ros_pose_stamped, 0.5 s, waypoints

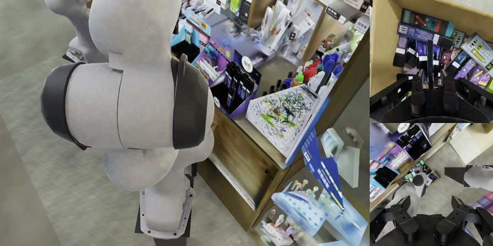R 184 -102 429, -1 -3 -100, -54 -84 3, 85. L 204 -30 -202, -3 0 -100, -39 92 1, 35. Camera -125 -739 925, 27 52 -81, 88 -47 0
right_pose: {position: {x: 0.1841, y: -0.1023, z: 0.4291}, orientation: {x: 0.959, y: -0.282, z: 0.000, w: 0.015}}
right_gripper: {position: 0.0849}
left_pose: {position: {x: 0.2044, y: -0.0299, z: -0.2016}, orientation: {x: 0.198, y: -0.980, z: -0.001, w: 0.014}}
left_gripper: {position: 0.0350}

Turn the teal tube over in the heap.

left_pose: {position: {x: 0.2061, y: -0.0336, z: -0.2074}, orientation: {x: 0.204, y: -0.979, z: 0.000, w: 0.011}}
left_gripper: {position: 0.0354}
